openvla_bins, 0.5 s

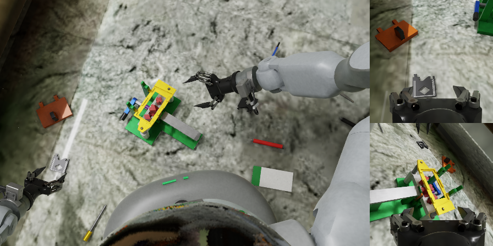R 18 -96 1114, -80 14 59, -42 -83 -37, 89. L -464 173 1182, 19 -35 92, 96 27 -9, 80. Camera 1261, 0 -24 -97

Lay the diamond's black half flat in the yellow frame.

128 128 128 128 128 128 235 120 129 140 114 119 122 208
